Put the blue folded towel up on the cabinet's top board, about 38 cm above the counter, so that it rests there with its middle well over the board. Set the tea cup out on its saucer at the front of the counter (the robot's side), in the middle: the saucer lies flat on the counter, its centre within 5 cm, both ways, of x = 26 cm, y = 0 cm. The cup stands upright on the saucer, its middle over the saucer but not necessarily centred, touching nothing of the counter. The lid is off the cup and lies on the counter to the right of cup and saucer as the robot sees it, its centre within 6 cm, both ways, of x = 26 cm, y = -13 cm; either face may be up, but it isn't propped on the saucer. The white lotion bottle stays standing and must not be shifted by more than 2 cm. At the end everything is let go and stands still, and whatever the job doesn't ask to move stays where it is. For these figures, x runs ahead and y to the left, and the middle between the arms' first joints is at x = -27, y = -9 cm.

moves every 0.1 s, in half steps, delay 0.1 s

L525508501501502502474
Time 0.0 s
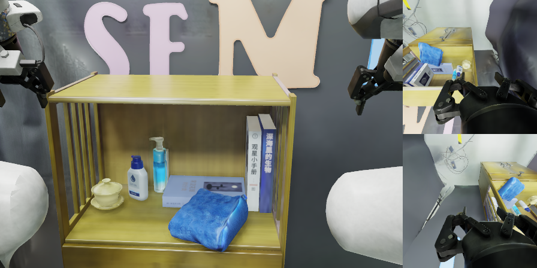C517 R591547439503589545400500505087e567502292 L409546450502589546400499506088e417501301

L549514503504504505474
L588524505506508509477
L620530507509510510487
L647538508511512511500
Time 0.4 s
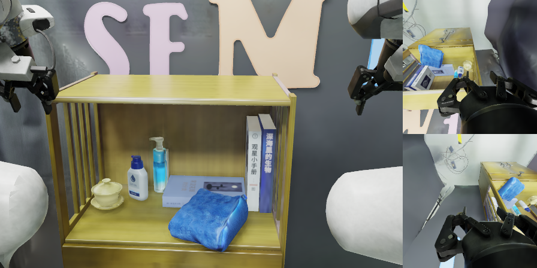C517 R591547439503589545400500505087e567502292 L417549451499588547401494510062e416501301

L661542506511512511500
L668548506511514511500
L668552508512514513500
L663564514510514514500
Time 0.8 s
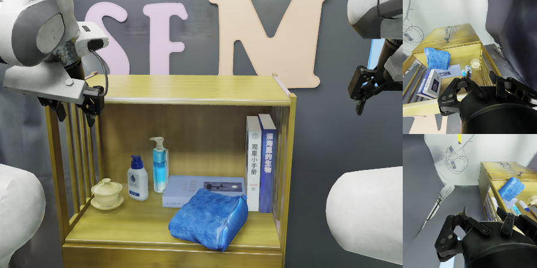C517 R591547439503589545400500505087e567502292 L441555451495585553403484518062e416500302

L660578519510514514500
L641586522507522517500
L624590522505532519500
L599588523503542526500
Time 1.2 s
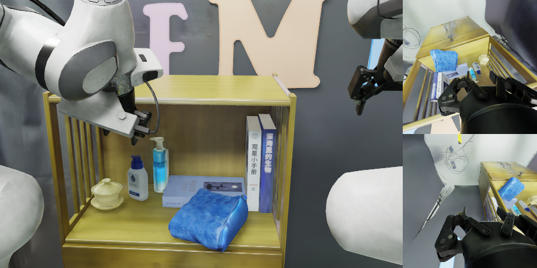C517 R591547439503589545400500505087e567502292 L463566453493581558408472528062e420493309

L581584524504548530500
L567586525505552534500
L559586526506556536500
L553592527504558538500
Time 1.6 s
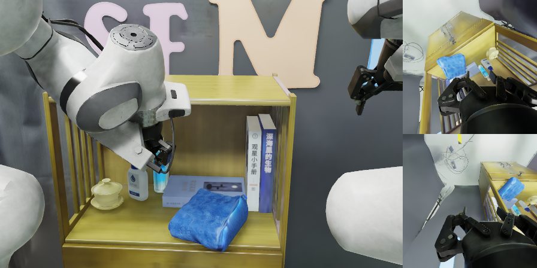C517 R591547439503589545400500505087e567502292 L474578455495578563424456548062e428486320

L550596526504558538500
L549600526504558538500
L548600524504558536500
L549598526504558536500
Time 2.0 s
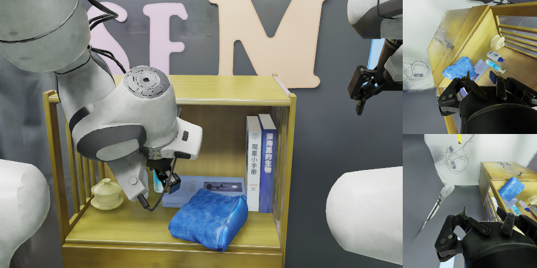C517 R591547439503589545400500505087e567502292 L480593458499575566452441565062e444485331

L551594528504560536500
L550588530504558536500
L546582531506554538500
L537570529509548535500e636598527
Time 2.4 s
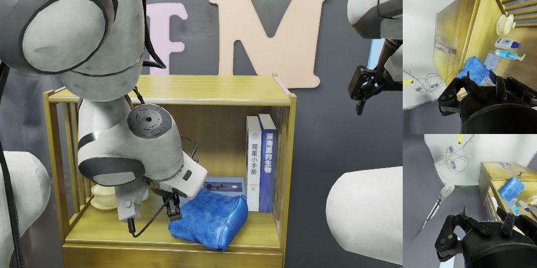C517 R591547439503589545400500505087e567502292 L486608460506575566483436575062e464491340

L532560527510542530500e622604513
L525546522511532524500
L518534522510524520500
L513520519508516514500
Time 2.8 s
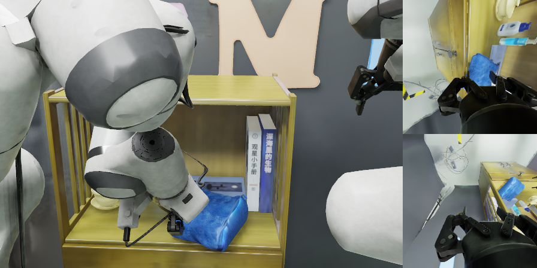C517 R591547439503589545400500505087e567502292 L490616461508574567503433574062e477501343

L511510516505512509500
L509504512504508505500
L509504510501506502500
L508504508
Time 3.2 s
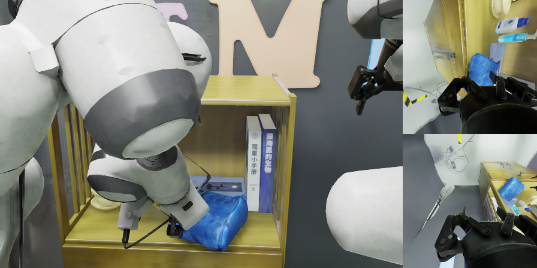C517 R591547439503589545400500505087e567502292 L490617462508573568508431572062e481505342

L508504508
L506504509
L505502505
L502502501
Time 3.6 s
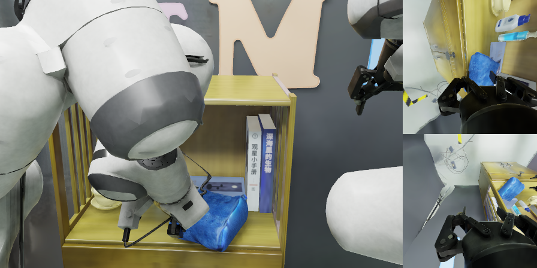C517 R591547439503589545400500505087e567502292 L491617463509573568509432572062e482506344

hold
hold
hold
hold
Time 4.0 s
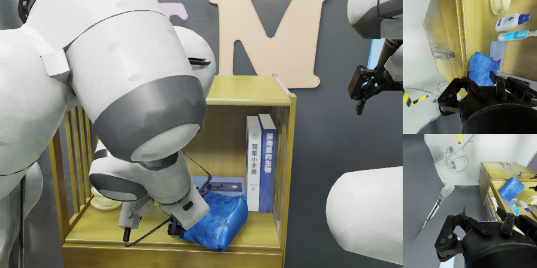C517 R591547439503589545400500505087e567502292 L491617463509573568510432572062e483507345

hold
L501514512500504500500
L502528524500508500500
L503540541500512500500
L502546553501512502500e521510602
L505546557502508501500e509496609
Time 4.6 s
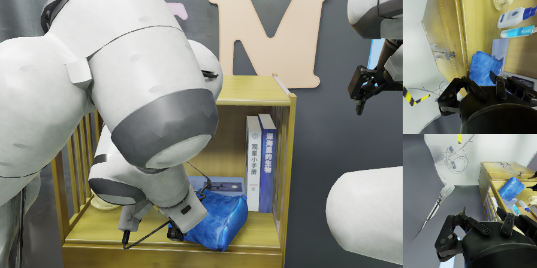C517 R591547439503589545400500505087e567502292 L491623467512574567514432572062e487510351

L512540551
L519530540
L522522535498502494500
L521506523498500494500
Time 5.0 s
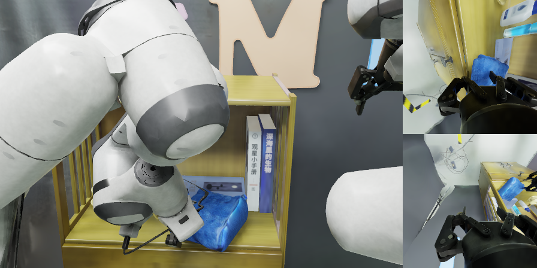C517 R591547439503589545400500505087e567502292 L491631474512573567517432572062e489512364

L516494514500500494500
L512486505
L510488497
L509488495
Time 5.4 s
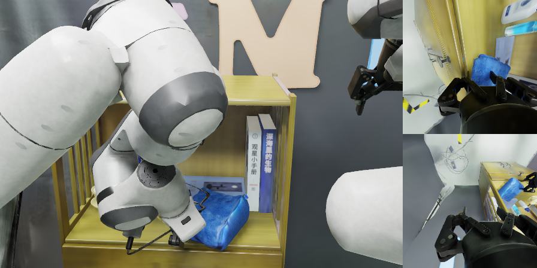C517 R591547439503589545400500505087e567502292 L492632476513573567517432571062e488511369

L507488496
L505488496499500496460
L499492496498498499460
L493496496498498499460
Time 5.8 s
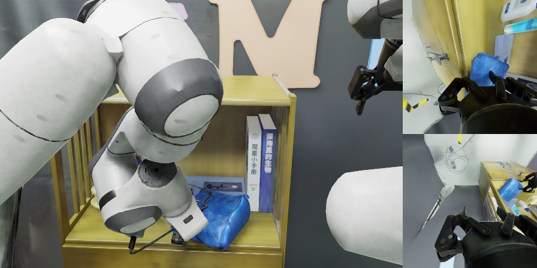C517 R591547439503589545400500505087e567502292 L494630476515572567515431571049e487509370

L490502494498498501460
L490506494499498502461
L493512496499498502471
L493516496499500504480
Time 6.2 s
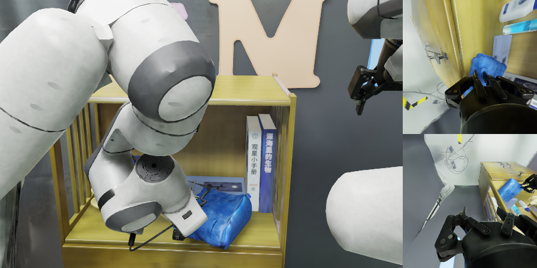C517 R591547439503589545400500505087e567502292 L494629476515573567514431571017e484506371

L493514498499500504483
L493514498499500504483
L493512498499500502483e511512493
L493510498e510512491
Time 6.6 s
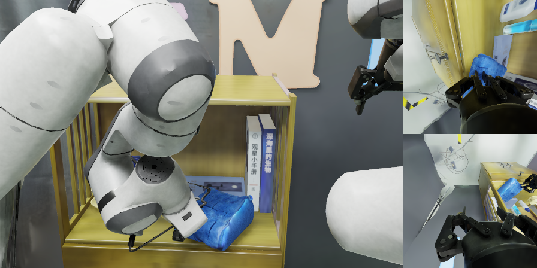C517 R591547439503589545400500505087e567502292 L494629476515573567515431571017e484506372

L495510497
L496510499
L496510499
L496510499499500502540
L496510499499500502540
L496508499499498502540
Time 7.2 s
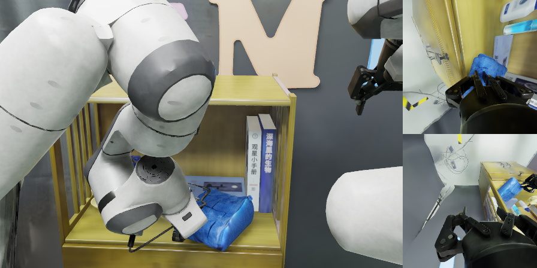C517 R591547439503589545400500505087e567502292 L494630475514573567515432572027e485506372

L497502503500498500535
L500494506502498499526
L501490510504500499516
L503490510504500499507
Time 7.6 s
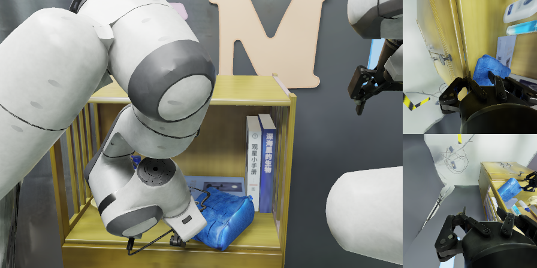C517 R591547439503589545400500505087e567502292 L493632474513574566516433573058e485507372

L504490507
L506492507
L505492505
L505492505
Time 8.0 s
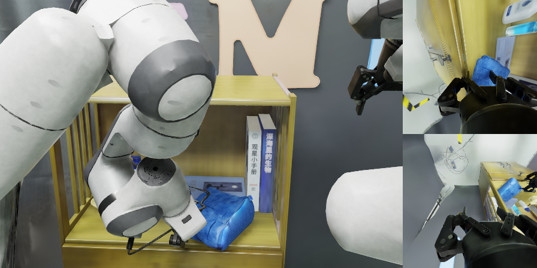C517 R591547439503589545400500505087e567502292 L493631475513574566515433572062e485507372

L505494505
L505494503
L502496501
L498482484
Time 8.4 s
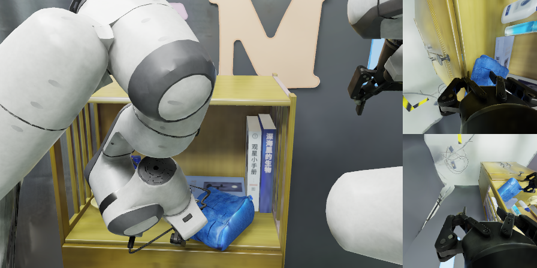C517 R591547439503589545400500505087e567502292 L493630476513573567515432572062e484506371

L496468470
L485444446
L473424424
L460418420491482490525
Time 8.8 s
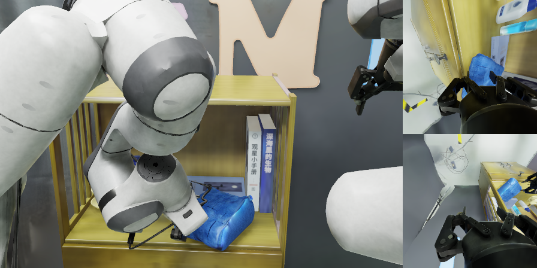C517 R591547439503589545400500505087e567502292 L493623474514570570516429568062e481502365

L449422419484464479525
R476508504501498498475 L442428425479452468524
R451514509503496495475 L437434428475444463514
R412524518506492490477 L434440433475442461500e359428410
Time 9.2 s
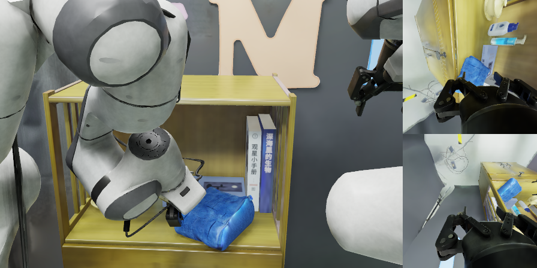C517 R590548439503589545400502504075e567502292 L486606468508569572492428569088e468491350

R382532522507490488488 L433442437475440461500
R357540524508488485500 L435440443476438459500
R345544525510488485500 L436432449481436460500
R340548529510488485500 L434424456485436461500
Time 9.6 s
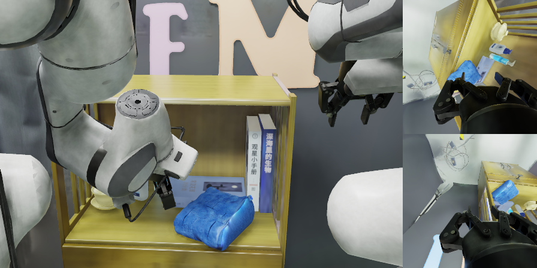C517 R570553443507587548401510497062e568501292 L477596462502576565457442570088e450485335

R339552531510488485500 L431416461490434463500
R342560535508488485500 L424410465494432464500
R343568539508486485500 L418410466495432466500
R348582541502482479500 L404406466495436468500
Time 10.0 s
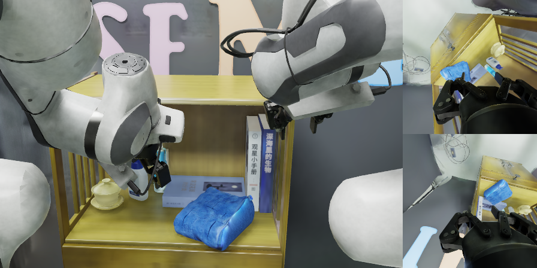C517 R547561447512583555403521490062e567497297 L468584458498581559427458554088e442490318

R350592543497478474500 L394404467494440469500
R358600549492474463500 L375400466492448469500
R364604558488472458500 L360398465492454469500
R370614564488470456500 L343404470490458472500
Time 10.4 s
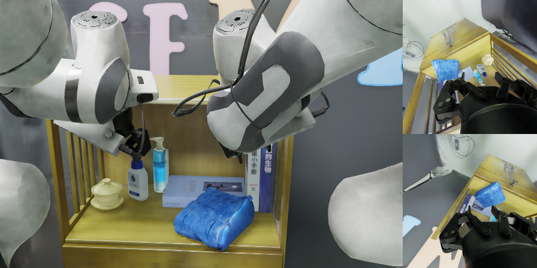C517 R526576450521580557411540477062e556489311 L453569455497584555410475535088e441501304

R371622566486470456500 L329410474489462476500
R378620562485472461500 L328418476488464480500
R404586551487480475500 L379444481491476488500
R411574547490482478500 L384444484489476489500
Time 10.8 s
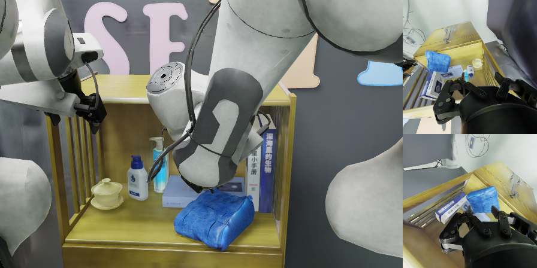C517 R510594457531577556428558461062e539485331 L429556453501585552403489519088e444507300

R431548537493486481500 L424466486490484492500e536488525
R428562538495484474500 L418462487487484491500
R446544529496488478500 L441478489489488497500
R437560536496484470500 L429472490488486493500
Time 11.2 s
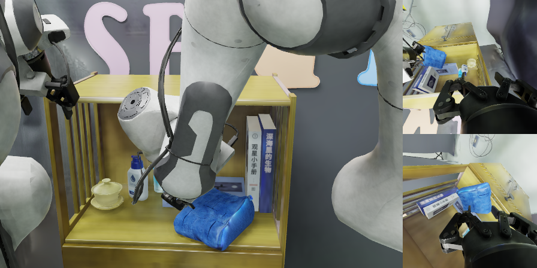C517 R499604460533577555438562452062e529487343 L419550451502586551401495513088e448507303

R440562539499482465500 L431476492486486493500
R437568544498480461500 L431476492486486493500
R449560543501484465500 L448484493486490495500
R460550538500486471500 L467494494489494499500
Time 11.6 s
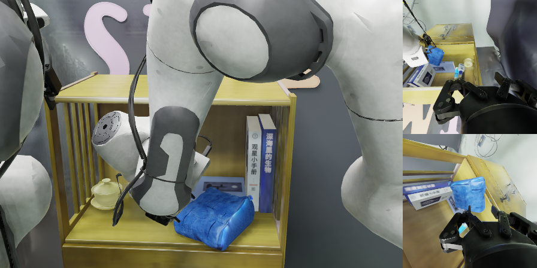C517 R490614463537573557451568445062e519494348 L411546451503586550400499507088e450505305

R475530530501492479500 L480500495490496501500
R487514522500496485500 L486504493490498501500
R495502518500500492500 L486504493490498503500
R497498513498502494500 L486502493490498503500
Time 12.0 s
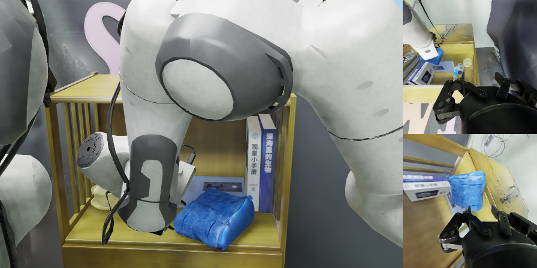C517 R487618466540570559459572444062e512500349 L410546451503587549400499507088e450503307

R499498511 L486502495492498502500
R498500509 L491500496494496500500
R498500507 L496500499
R499502504
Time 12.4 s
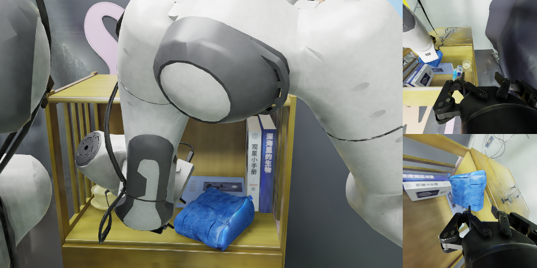C517 R487617467542570558459572443062e512501350 L409546450502589546400499507088e450502308

hold
hold
hold
hold
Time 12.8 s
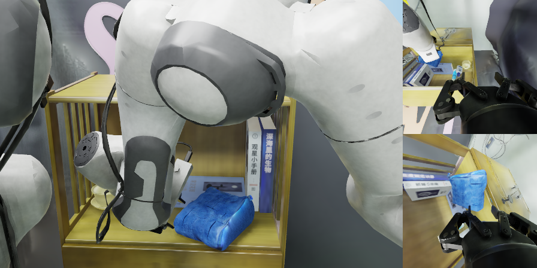C517 R487618467542569558460572443062e511502350 L408546450502589546400499506088e450501309

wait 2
R508510514499498502500
R518524526
R525538539495496504500
R529548546495496505500
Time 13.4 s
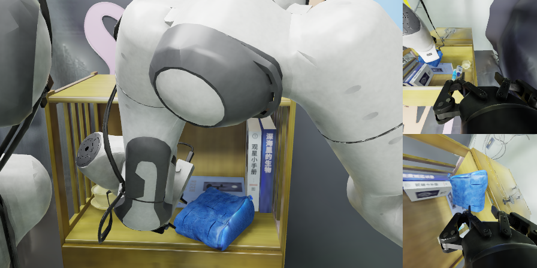C517 R489620469543570557460571443062e510503352 L408546450502589546400500505088e450501309

R528552548495496505500
R525552545499496504500
R517548539
R511544534
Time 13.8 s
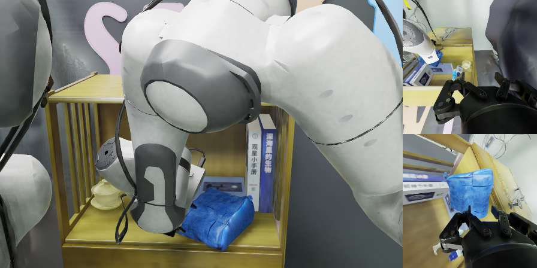C517 R495627476542572556459570441062e507506358 L409546450502589546400499505088e451501309

R500530523
R493518514
R489508507
R488502503
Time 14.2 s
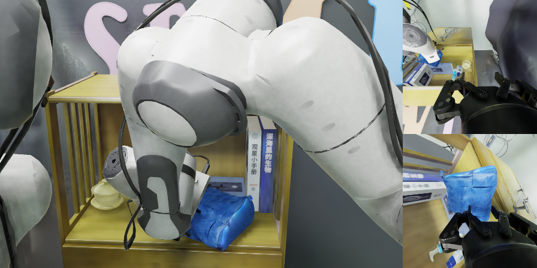C517 R497630478542571556459570442062e505510360 L409546450502589546400499505088e451502309

R490502503
R494500502
R499500502499498502460
R502500501499500502460
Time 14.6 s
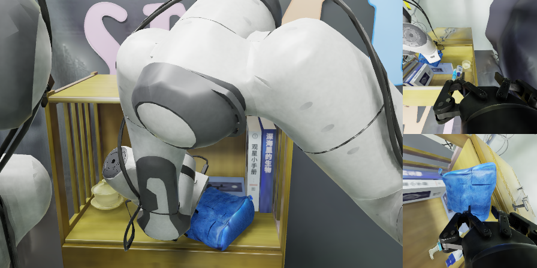C517 R495630479540572557459570441060e505510360 L409546450502589546400499505088e450502308

R504500501498500501460
R503500497500500500460
R503500497500500500460
R505502496500500500466
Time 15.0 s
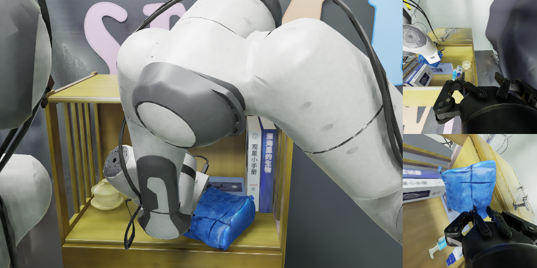C517 R495630479539572557459570441031e505510360 L409546450502589546400499505088e450502308

R505502495500500500470
R505502495500500500470
R505502495500500500470
R503502495
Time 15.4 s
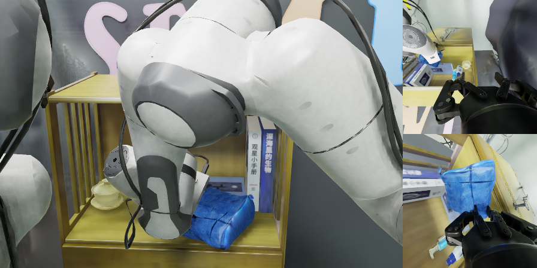C517 R495630479539572557459570441031e505510360 L409546450502589546400499505088e451502308

R503502495
R503500495
R503500495
R503500495
R501500496
hold
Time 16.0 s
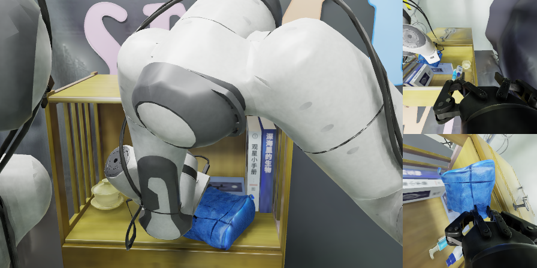C517 R495630479539572557459570441031e505510360 L409546450502589546400499505088e451502308

hold
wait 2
R499484502503498497490
R499470504507494494490
R500442508514486490490
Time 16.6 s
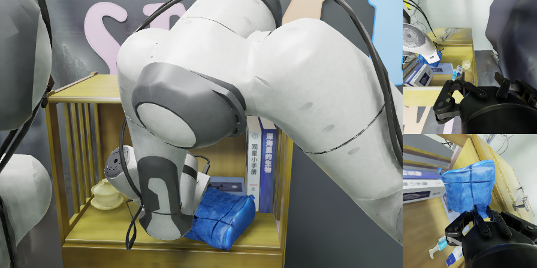C517 R496630478540571558460570441030e505510358 L409546450502589546400499505088e451502308

R500418515520480488490
R501390518527474486490
R503370518531472485490
R506350509536470486490
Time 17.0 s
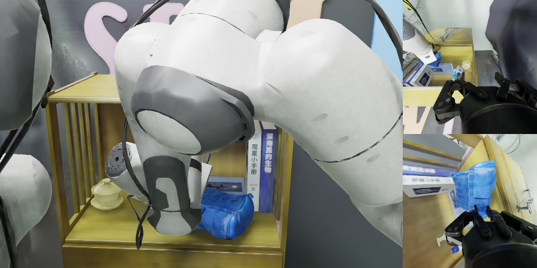C517 R497618479537564568471577443030e506508348 L409546450502589546400499505088e451502308

R510336499539470485490
R509332473540472487490
R505332451538474488490
R494342419535480491490
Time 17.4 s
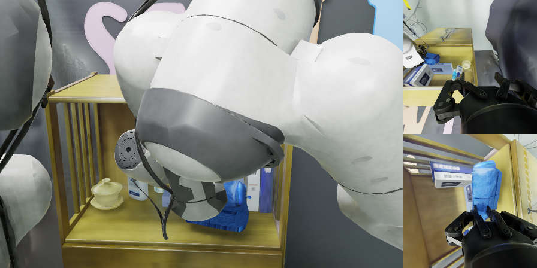C517 R499599476531552580482585451030e511507332 L409546450502589546400499505088e451502308

R488348394531484494490
R483356376529486494490
R487358367527488493490
R490352370525488491490
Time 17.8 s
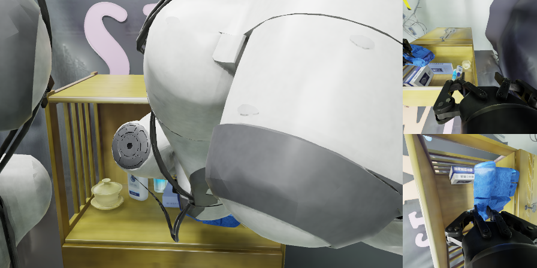C517 R497578457524541588488591461030e529506306 L409546450502589546400499505088e451502308

R491344376525490491490
R492326403519492493490
R494312425514494496490
R497298457508496498490
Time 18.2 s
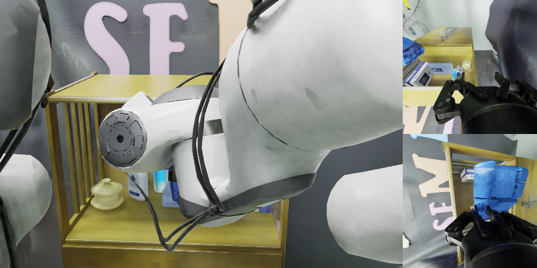C517 R496558439519533592493594468030e552505292 L409546450502589546400499505088e450502308

R501292481
R499286496501500498490
R496284501
R494284510499500498490
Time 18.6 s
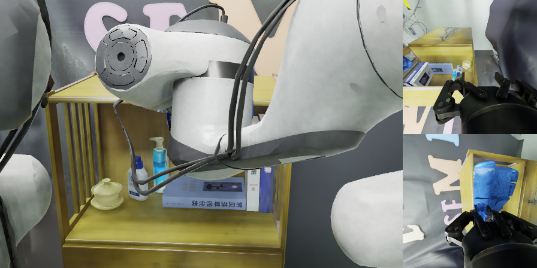C517 R497531437518533593493594468030e565504290 L409546450502589546400499505088e450502308

R492286517498498499490
R492312556494498500490
R491338596488500501490
R493388643484502500490
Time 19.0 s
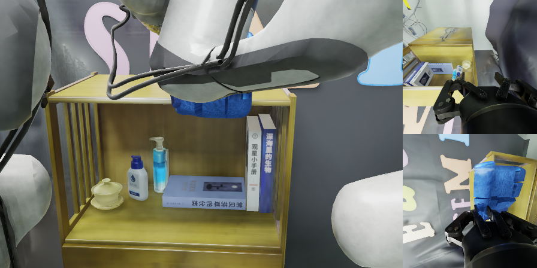C517 R497505441515534593493594466030e566498296 L409546450502589546400499505088e450502308

R492426678482504501490
R490454700482502501490
R486464707484500502490
R484464707486500502490
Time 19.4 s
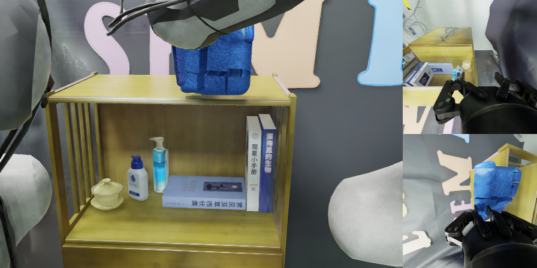C517 R499503465518545588491589456030e559486314 L409546450502589546400499505088e450502308

R483462704488498501490
R482458700488498503490
R483454697491498505490
R488460677491498505490
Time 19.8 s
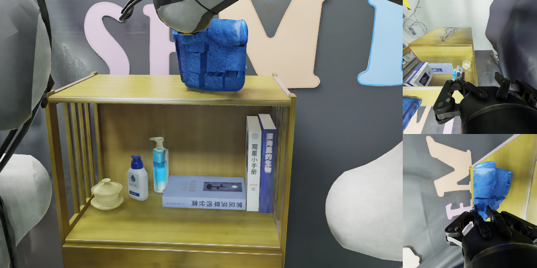C517 R498505492517552583491585449031e555477341 L409546450502589546400499505088e450502308

R493468657489500505490
R497490594485502506490
R499510535479504508490
R500528484479504506490
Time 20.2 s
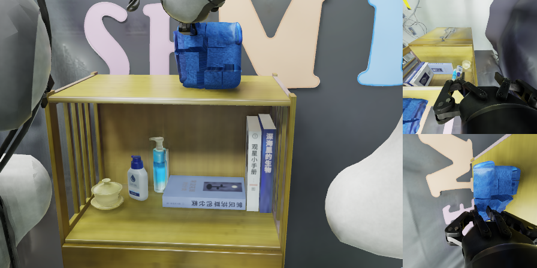C517 R498507509516559579488581442031e558475360 L409546450502589546400499505088e450502308

R498552447476504504490
R499574428472504505490
R505596418470504504490
R517604419471506502490
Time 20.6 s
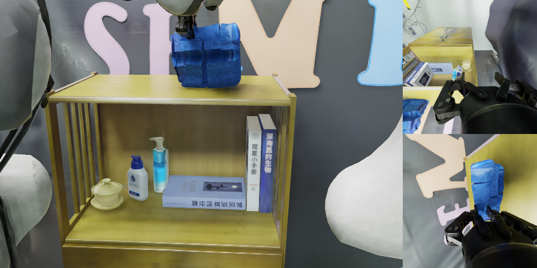C517 R495512503513567573485574435031e558475360 L409546450502589546400499505088e450502308

R525582425475506500490
R529556432482506501490
R530540434484504500490
R526522443489504499490
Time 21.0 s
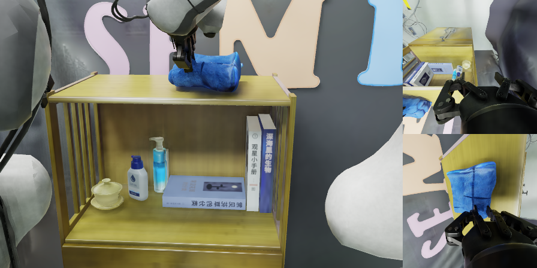C517 R495532490512579560482561423031e557475354 L409546450502589546400499505088e450502308

R524510452491504498490
R522498467
R521494478
R519494485
